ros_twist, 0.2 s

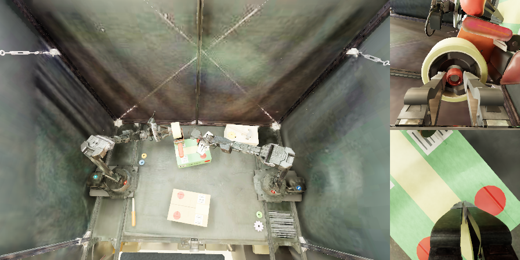R 229 -9 99, 22 45 -87, 89 -45 -1, 0. L 283 158 190, 23 -97 0, -15 -4 -99, 23. Camera -175 8 1137, 44 0 -90, 2 -100 1

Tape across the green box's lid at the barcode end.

right_twist: {linear: {x: -0.002, y: -0.003, z: -0.013}, angular: {x: 0.00, y: 0.00, z: 0.00}}
right_gripper: {position: 0.000}
left_twist: {linear: {x: -0.002, y: 0.001, z: -0.034}, angular: {x: -0.01, y: -0.03, z: 0.01}}
left_gripper: {position: 0.000}
